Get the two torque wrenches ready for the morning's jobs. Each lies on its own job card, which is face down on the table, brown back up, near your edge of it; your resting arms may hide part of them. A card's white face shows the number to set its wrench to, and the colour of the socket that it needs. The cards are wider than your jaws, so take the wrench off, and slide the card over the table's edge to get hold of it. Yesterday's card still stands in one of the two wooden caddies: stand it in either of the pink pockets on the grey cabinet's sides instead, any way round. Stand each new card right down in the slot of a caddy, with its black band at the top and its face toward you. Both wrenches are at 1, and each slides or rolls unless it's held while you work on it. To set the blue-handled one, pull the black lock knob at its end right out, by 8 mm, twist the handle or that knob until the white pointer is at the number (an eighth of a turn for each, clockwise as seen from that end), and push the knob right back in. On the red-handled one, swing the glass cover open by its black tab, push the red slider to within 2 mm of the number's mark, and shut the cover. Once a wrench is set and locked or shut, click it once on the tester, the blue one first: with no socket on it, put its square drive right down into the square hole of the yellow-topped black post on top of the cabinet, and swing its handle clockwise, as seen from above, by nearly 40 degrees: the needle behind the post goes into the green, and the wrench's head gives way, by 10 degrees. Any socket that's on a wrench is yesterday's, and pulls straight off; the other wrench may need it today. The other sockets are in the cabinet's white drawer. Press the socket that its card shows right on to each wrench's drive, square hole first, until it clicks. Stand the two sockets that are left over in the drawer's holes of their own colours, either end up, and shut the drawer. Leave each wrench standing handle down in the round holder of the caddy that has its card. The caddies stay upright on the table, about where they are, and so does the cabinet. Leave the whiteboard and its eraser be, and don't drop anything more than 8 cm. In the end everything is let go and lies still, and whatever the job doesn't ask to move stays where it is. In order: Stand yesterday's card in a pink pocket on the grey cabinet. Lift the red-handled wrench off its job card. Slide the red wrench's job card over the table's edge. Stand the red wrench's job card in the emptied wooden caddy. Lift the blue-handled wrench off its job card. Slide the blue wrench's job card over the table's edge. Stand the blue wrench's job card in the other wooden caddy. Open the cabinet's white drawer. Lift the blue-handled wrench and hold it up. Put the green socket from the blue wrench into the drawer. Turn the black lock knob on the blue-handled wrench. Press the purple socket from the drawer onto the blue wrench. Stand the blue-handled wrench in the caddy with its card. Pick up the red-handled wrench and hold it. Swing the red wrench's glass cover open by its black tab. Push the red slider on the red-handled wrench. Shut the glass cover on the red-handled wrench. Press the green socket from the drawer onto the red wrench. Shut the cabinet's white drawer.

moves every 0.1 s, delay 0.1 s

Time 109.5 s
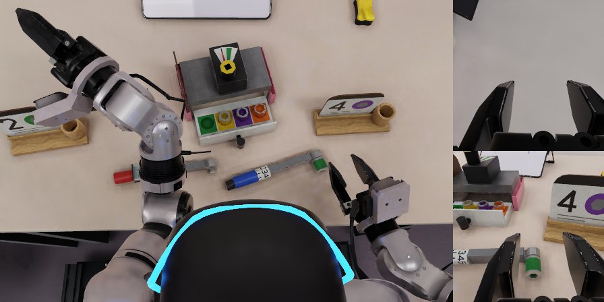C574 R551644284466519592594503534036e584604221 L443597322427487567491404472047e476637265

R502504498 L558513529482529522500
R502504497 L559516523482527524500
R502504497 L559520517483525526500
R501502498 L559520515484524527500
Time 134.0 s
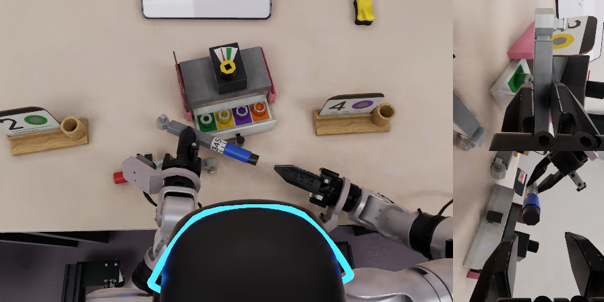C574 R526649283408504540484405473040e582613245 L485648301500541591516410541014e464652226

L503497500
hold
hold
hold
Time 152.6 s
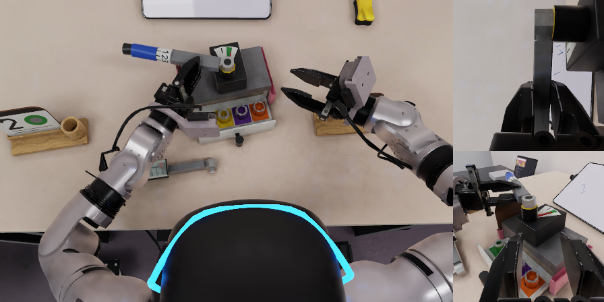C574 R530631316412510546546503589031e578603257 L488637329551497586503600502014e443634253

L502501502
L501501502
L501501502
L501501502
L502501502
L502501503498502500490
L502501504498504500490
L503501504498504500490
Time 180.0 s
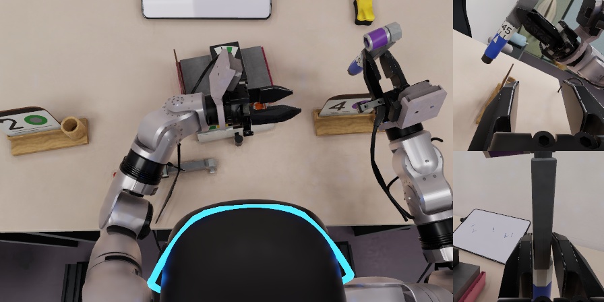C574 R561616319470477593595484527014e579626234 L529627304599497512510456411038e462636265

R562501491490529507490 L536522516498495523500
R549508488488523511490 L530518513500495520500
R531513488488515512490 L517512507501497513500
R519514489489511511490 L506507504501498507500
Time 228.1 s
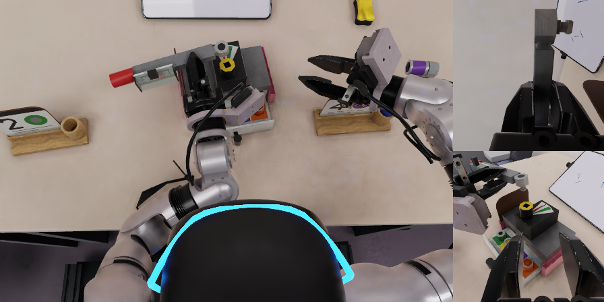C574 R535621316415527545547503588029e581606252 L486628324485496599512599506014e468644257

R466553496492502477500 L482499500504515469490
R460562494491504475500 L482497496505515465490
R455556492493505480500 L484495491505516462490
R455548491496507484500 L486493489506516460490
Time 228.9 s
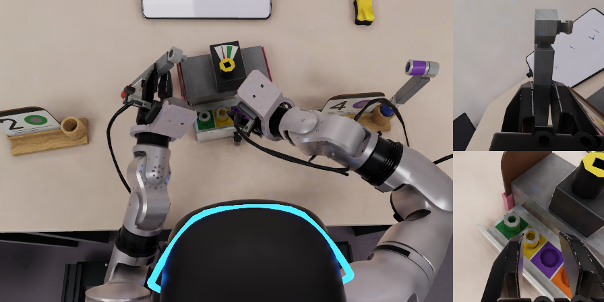C574 R505647312435555552560495580029e566619266 L475630320509489599584555498014e461650238

R480511500499520500500e467530504 L487493479503516459490
R484509501497521500500e465527502 L486493477502517459490
R491506501494520499500 L483493476502517460490
R495505499492517498500 L481494475501517461490
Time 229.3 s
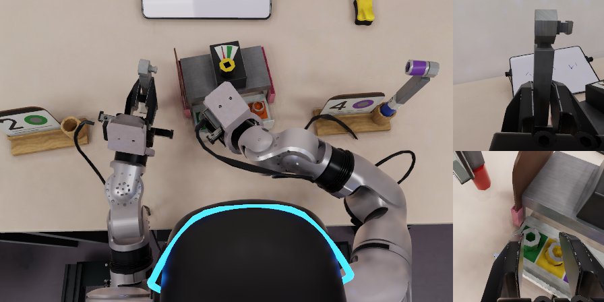C574 R496651312448556565577497564029e555629268 L470629313517481597598509485014e464652230

R496507494490513498500 L483494476499518463490
R494505492490510499500 L486494477497520465490
R495503493494505499500 L493494478494522470490e482496490
R496500495 L498494478491524473490e475494491
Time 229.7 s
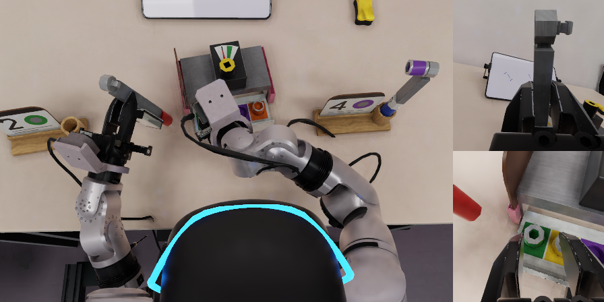C574 R494652311461564566587502549029e548632268 L463627306524474593589467468014e464652227

R496499497 L504495479487523481490
R495499497 L506496480483522486490
R495499497 L507497480483519495490
R494498497 L508498480485516499490
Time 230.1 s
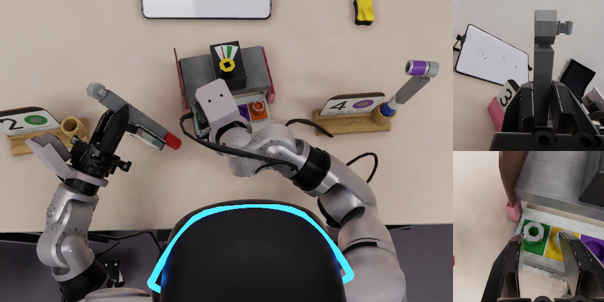C574 R495653310463565566588502548029e547632269 L462624300542483589572446456014e454649225

R495498497 L507498482488512501490
R497499498 L507498484489510502490
R498500498 L506498488493507501490
L504499492496505499490
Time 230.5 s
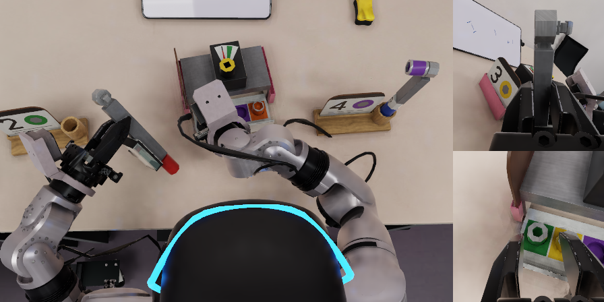C574 R494652310462565566587502549029e546632269 L464623295553498585569442456014e445645225

L502500495499502498490
L501500497
L500500497
L500500497
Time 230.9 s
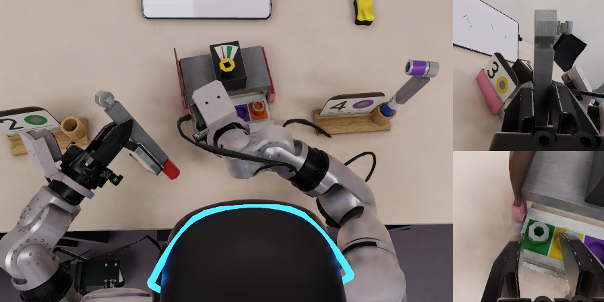C574 R494652310461565566587502549029e546632269 L464623294554500584568441456014e444644225

L500499498
L500498499
hold
hold
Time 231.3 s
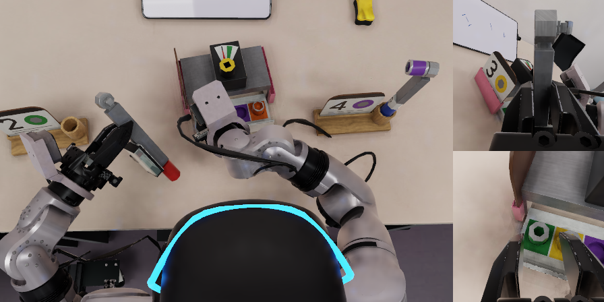C574 R494652310461565566587502549029e546632269 L464623293555499584567441455014e444644224

hold
R499503501496506499500
R498506503492511498500
R499509505489516497500
R502509506489517496500
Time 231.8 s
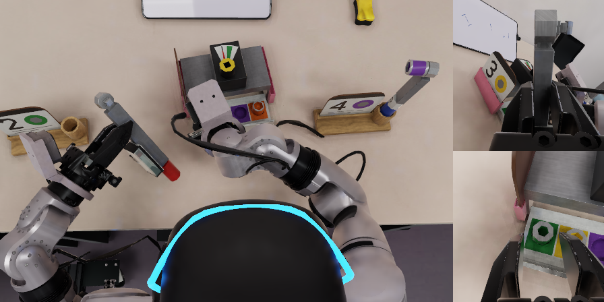C574 R492653310467568565590503543029e543632269 L464623293555499583567440455014e444644224

R504507505493512497500
R504503503497506499500
R503500502
R502500501
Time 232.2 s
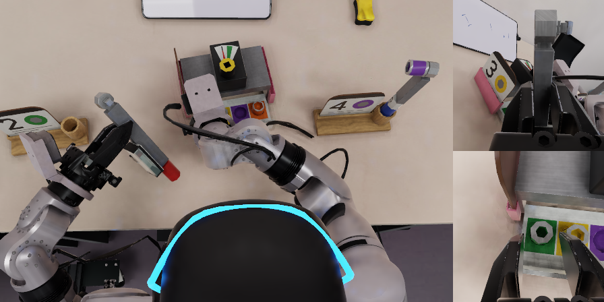C574 R492655311476574563595503532029e538632270 L464623293555499583567440455014e444644224

hold
R502501502
R502502503
R501505504
R500507504
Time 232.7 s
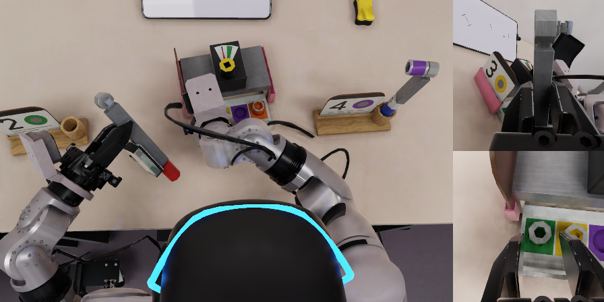C574 R492655311476574563595503531029e538632270 L464623293555499583567440455014e444644224

R501506504
R500506504
R499507504
R500506504
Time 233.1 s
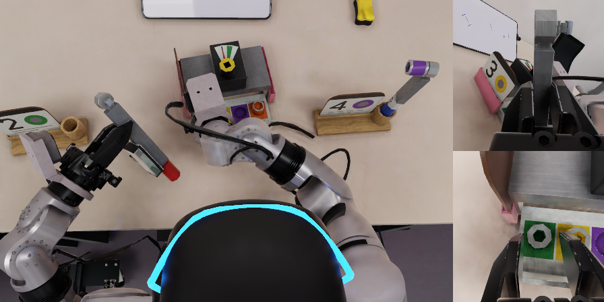C574 R492657312477574563595504531029e538632270 L464623293555499583567440455014e444644224

R500505504
R499506504
R499505504
R500503503
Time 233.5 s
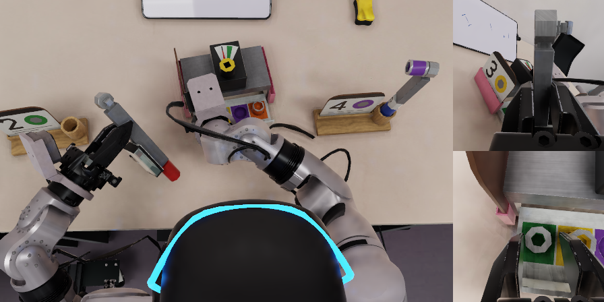C574 R492660313477574563595504531029e538632270 L464623293555499583567440455014e444644224

R501500502
R501500502
hold
hold
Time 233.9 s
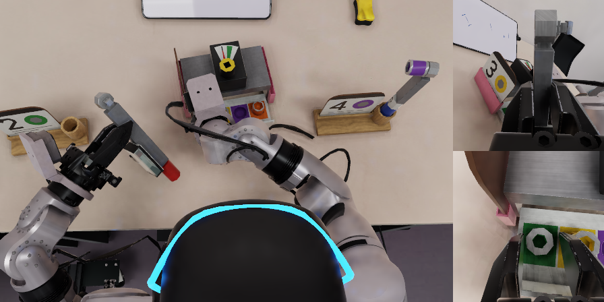C574 R492660314477574563595504531029e538632270 L464623293555499583567440455014e444644224

hold
hold
hold
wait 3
R500500500500500500471
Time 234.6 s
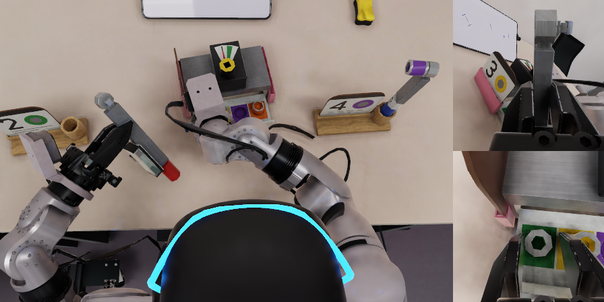C574 R492660314477574563595503531029e538632270 L464623293555499583567440455014e444644224

R500500500500500500471
R501500500500500499480
R500500500500500500480
R500500500499500500480
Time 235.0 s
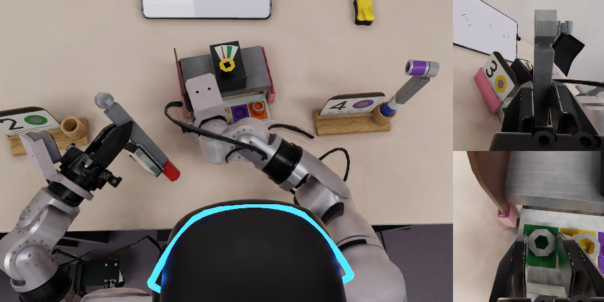C574 R491660314477574563595503531022e537632270 L464623293555499583567440455014e444644224

hold
hold
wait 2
R500491500501499500490
R500483500
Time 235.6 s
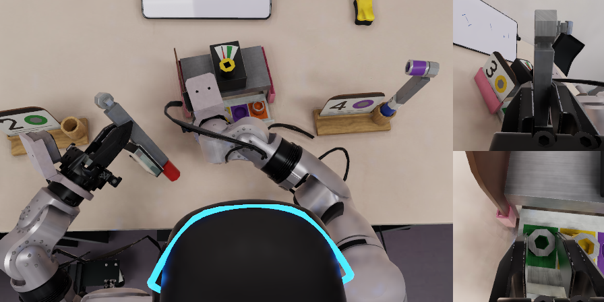C574 R491660314477574563595503531022e538631270 L464623293555499583567440455014e444644224

R499478500505494502490
R499479500507491504490
R497479499509487505490
R495480498510486505490
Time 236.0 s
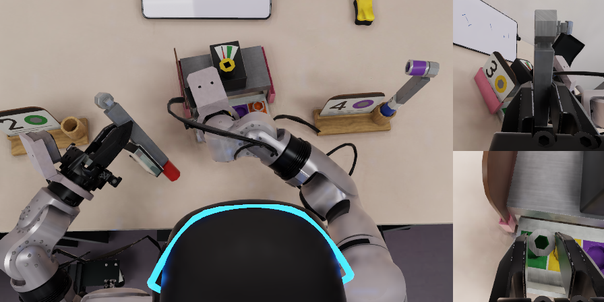C574 R492654315472570565593502537022e541630271 L464623293555499583567440455014e444644224

R498480498509492514490
R501479497507498523490
R507470496509501533490
R511459497512501538490
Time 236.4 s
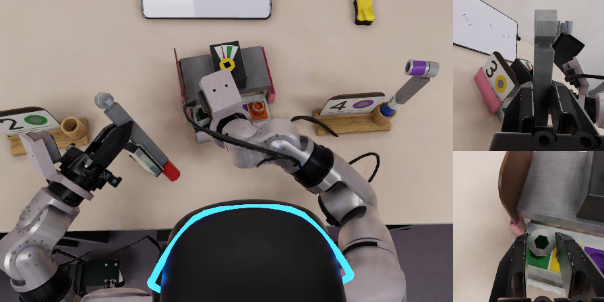C574 R494649313455558567588516545022e549633267 L464623293555499583567440455014e444644224

R521445500521500536490
R528434501527500534490e528513461
R535428502536498523490e526506465 L510500512501502509490
R537427501541497514490 L520500525502503519490
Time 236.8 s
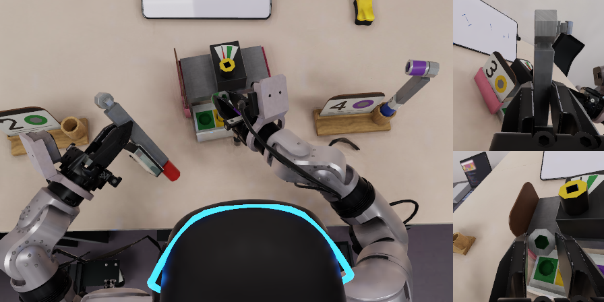C574 R503635312438521576576542550022e561637255 L465623294555499583567441455014e444643226

R536432497543496501490 L539504530502507523490
R531438491543495495490 L553510526501511521490
R522448482541493488490 L565514513498515511490
R515457476539491484490 L570516503496516503490
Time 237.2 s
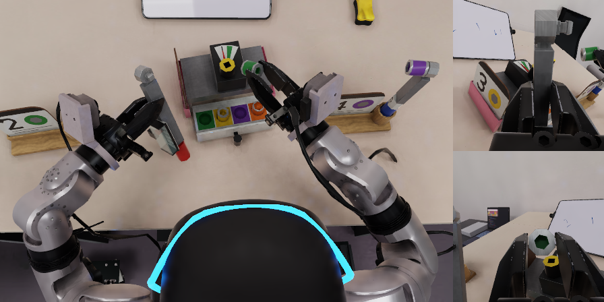C574 R515615312434482573571515569022e569635247 L478622303563509577573459445014e443642239

R503470467535486480490 L572518496495514496490
R494480462532483478490 L572517494496511495490
R489493460527482475490 L558512497504502496490
R487501460525481473490 L546507499511495498490
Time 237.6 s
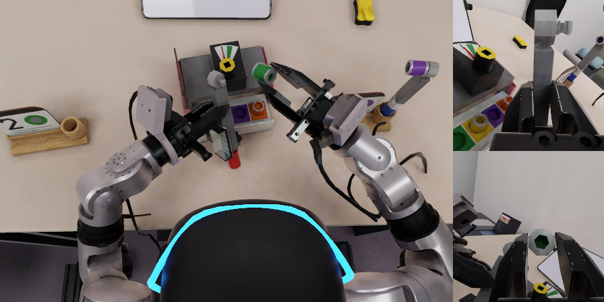C574 R517606302417473549556470577022e575630243 L502628302575509565561452437014e453646244

R490513467519484474490 L525501495516490496490
R493521475514487476490 L513495489517490492490
R496527484508491477490 L503494484514492489490
R498531488506493477490 L501494481510495487490
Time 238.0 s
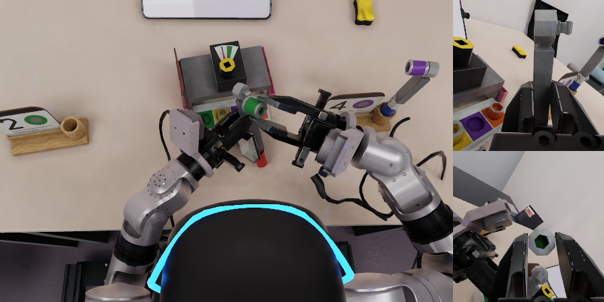C574 R514608292404491527527440575022e578626242 L510633301567497574565456439014e461651235

R499523493502496485490 L499498479506497487490
R500512497501498493490 L499502479503498487490
R501505500e499504499 L501499487502499492490
R502504500 L503494494503500496490
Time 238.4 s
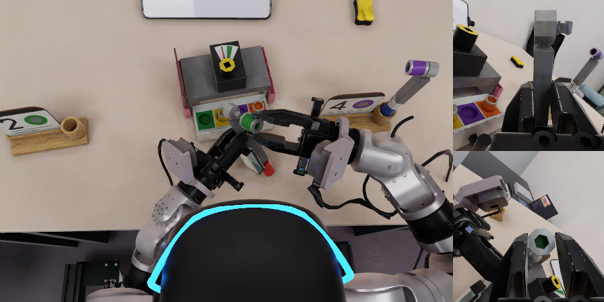C574 R513614290402505522513433573022e579624242 L508636294561486578563449441014e463651223

R502503501 L505492497503501498490
R503503501 L505493497502501498490
R502502501 L505494497
L505495497
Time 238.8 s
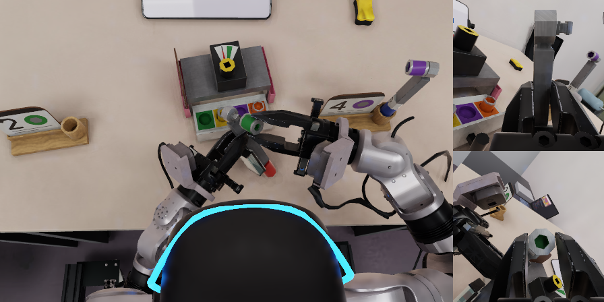C574 R513614290402505522513433573022e579625242 L508635294561484578562449441014e464651221

L504496498
L502497499
L501498499
hold
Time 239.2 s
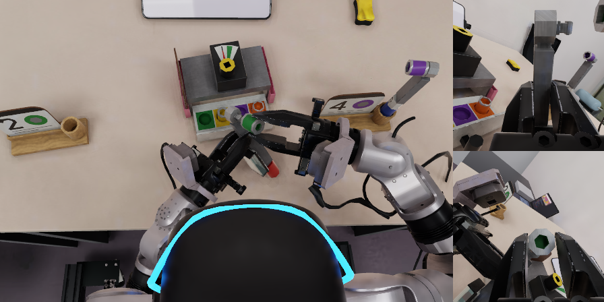C574 R514614290403506522512433573022e579625242 L509634293561482577561449440014e464651221

hold
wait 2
R498503502500500501490
R497506503499499502490
R496510504
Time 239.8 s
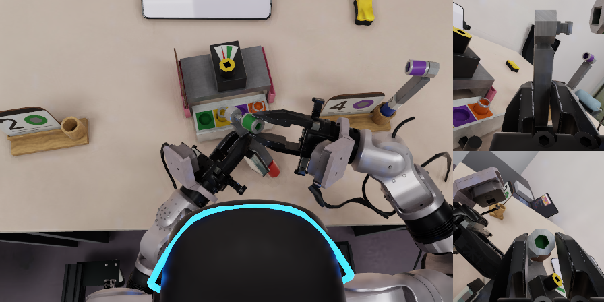C574 R513615290403505522513433573022e579625242 L509634293561482577561449440014e464651221

R495511504499498501490
R496507502
R498504500
R499502499
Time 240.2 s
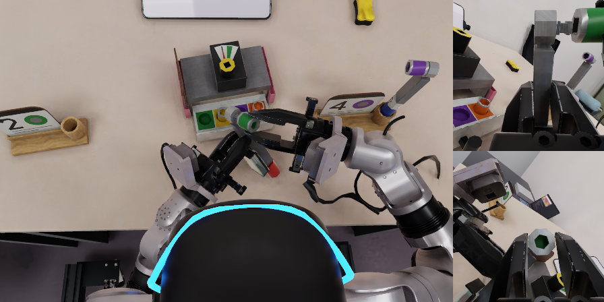C574 R512618292402504521513434574022e577628243 L509634293561482577561449440014e464651221

hold
hold
hold
hold
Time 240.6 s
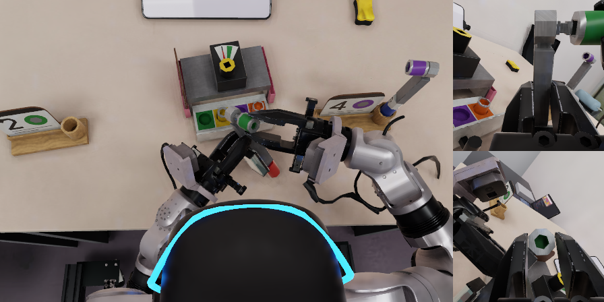C574 R512618292402504521513434574022e577628243 L509634293561482577561449440014e464651221

hold
hold
R499499500501500501490
hold
R499500501
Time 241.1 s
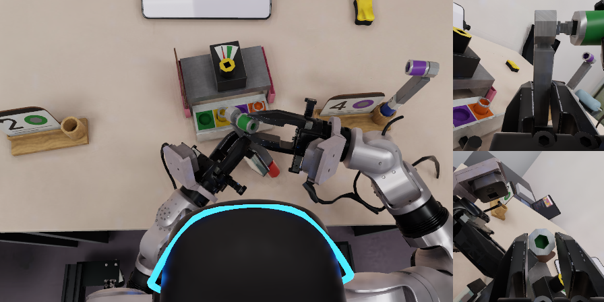C574 R512618292402503520513434574022e577628243 L509634293561482577561449440014e464651221

R499501503
R499501503
R499501502
hold
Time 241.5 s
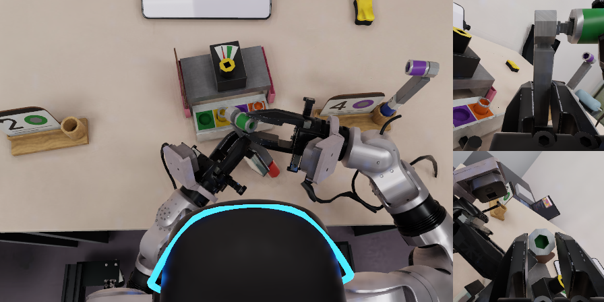C574 R512618292402503520513434574022e576628244 L509634293561482577561449440014e464651221

hold
R499501501
R498501502
R497503503
R496504504
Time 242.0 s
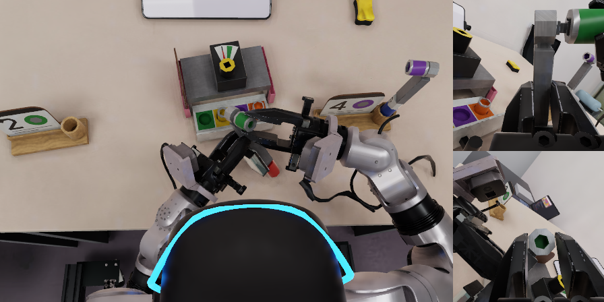C574 R511619293402503520513434574022e576629244 L509634293561482577561449440014e464651221

R495505505
R495505505
R497503503
R498502501
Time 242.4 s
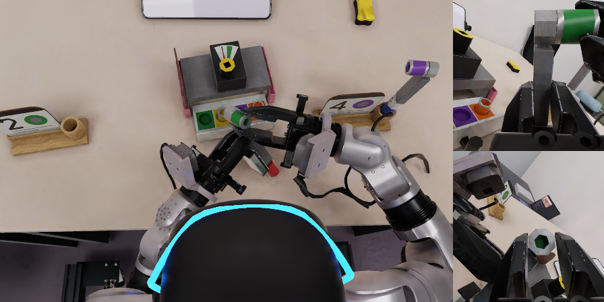C574 R510620294402503520513434574022e575630246 L509634294560482578562449440014e464651221

hold
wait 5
R500501500500500500518
R501500499500500500518
R501500499499500501514
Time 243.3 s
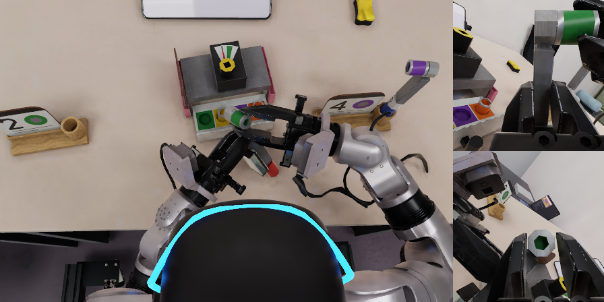C574 R509620294402503520513434574030e575630246 L510634293562482577561449439014e464651221

R502499498 L497499503
R514497494 L497499503
R525494490 L498499502
R532492487
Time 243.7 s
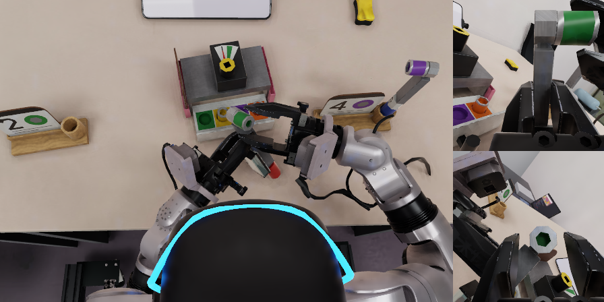C574 R512621293402503521514435575038e575629244 L510634293562482577561449439014e464651221

R533489488
R516491496494501509500 L485499505497500495490
R499494504486503516500 L470498510493500490490
R486499509478504521500 L451500515489498488490
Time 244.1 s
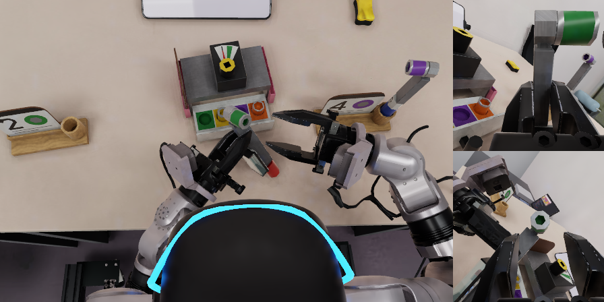C574 R520619291402499522518439577038e578627238 L507634294561482577560446441014e463651221

R482504510473504522500 L441501516487497489490
R478507511470504522500 L432500516488493498490
R476509511468504522500 L427498515489490507490
R471514511466504520500 L428492517494485518490
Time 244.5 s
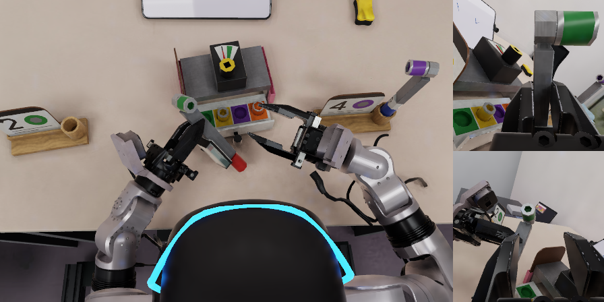C574 R514621295407482531535473590038e574633239 L487634299555489583559435452014e455649223

R467518511465504518500 L432486520499481525490
R458525510464504512500 L439483522503478529490
R450530510464504507500 L445481522505477531490
R442535505468500500500 L450481519507476532490
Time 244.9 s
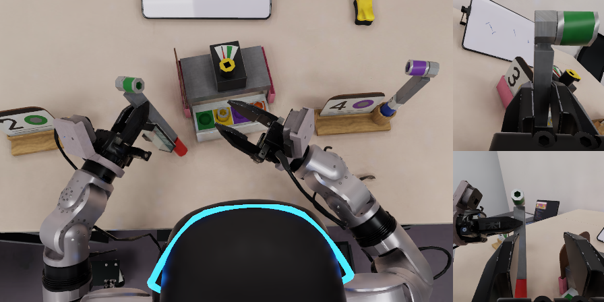C574 R501627299414480546543518588038e565640243 L466630306537505593584455469014e443643226

R438539502471496494500 L453479516508475533490
R436542500477491490500 L457478511509475532490
R435542498481487489500e454500529 L461475507510476532490
R440538500486486489500 L468477503509479528490
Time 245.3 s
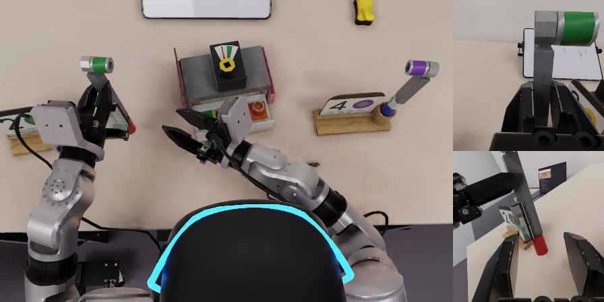C574 R479637301411499545541542581038e551643254 L453625311510505599599493491014e438639230

R445534504490487488500 L472476500509481525490
R454527510495492488500 L477479498508484520490
R459521513497495489500 L479480497507486518490
R469514513500498491500 L479489497505490513490
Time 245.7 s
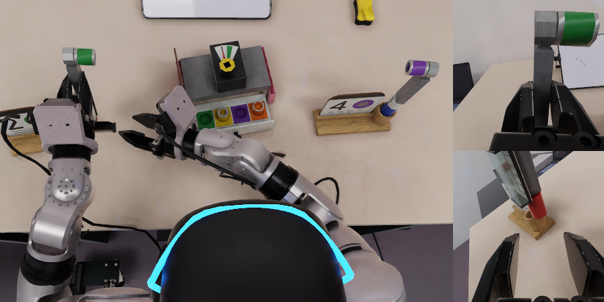C574 R459645303407515532536546582038e535638263 L446619312491497600598520509014e436636231

R475509513501499493500 L477498497504493508490
R480506511502500494500 L475505497503495504490
R481503510502500495500 L474506498503496503490e498497486
R489501506502500497500 L480500499503496503490e497496492
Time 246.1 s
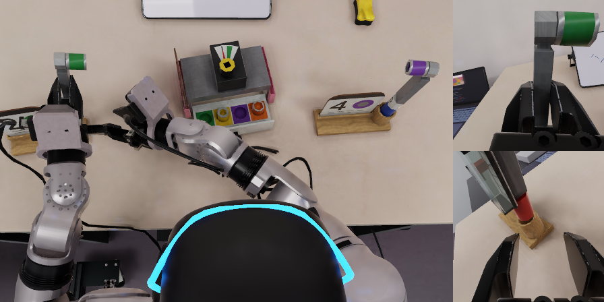C574 R450648308408523531539541582038e525631267 L441621311487494599595527514014e436636228

R495500503 L486495500502497503490
R498498499 L491493500502497502490
R497496499 L491494500501497502490
R497494498 L491494500501497502490
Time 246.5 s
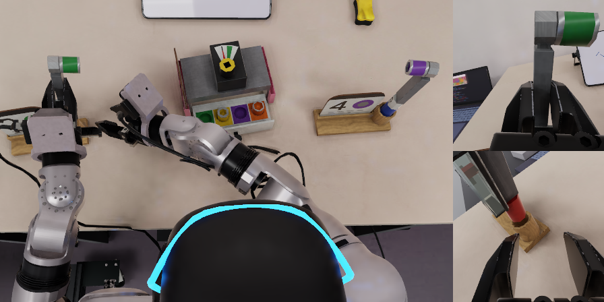C574 R449649309409526533541540582038e522629268 L439622310486493599595527515014e435635226

R497495498 L491494500501497502490
R497496498 L492495500501497501490
R498497498 L495497499
R498498498 L497498500
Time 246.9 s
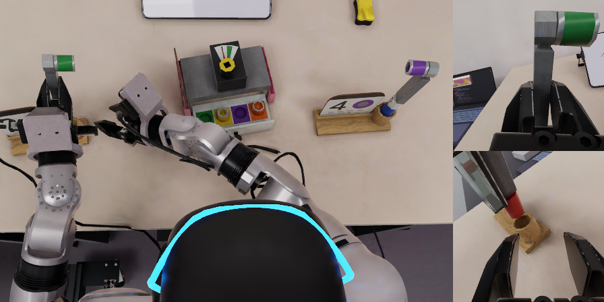C574 R448648309409525532540540583038e522629268 L438621310484492598594528517014e435635226

R499499499 L499499500
R500501500
hold
hold
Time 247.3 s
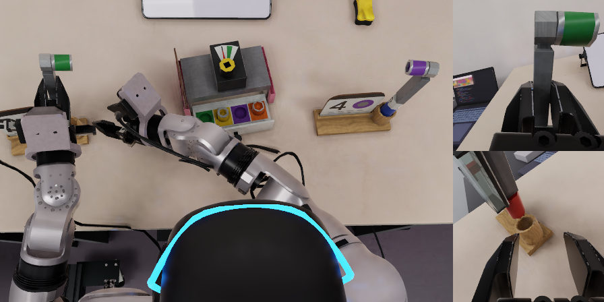C574 R448648309408524532539539583038e522629268 L437621310483492598594529518014e435635226

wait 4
L500502499
L500505499
L501507499
L501509499
L501510499
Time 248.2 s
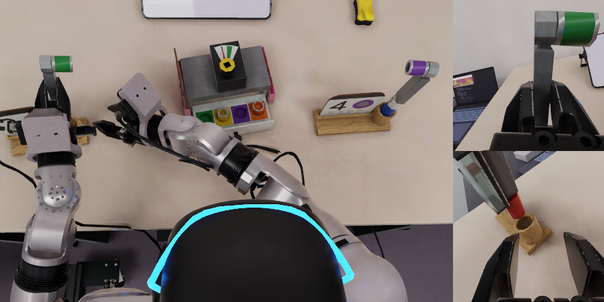C574 R448648309408524532539539583038e522629268 L437622310483492598594528518014e435635225

L500510499
L500509500
L501509499500501500490
L501507499
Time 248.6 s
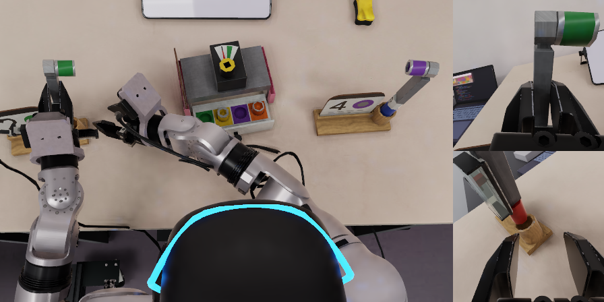C574 R448648309408524532539539583038e522629268 L437624310483492598594528518014e436636224

L501505499
L501503500
L501503500
L501503500
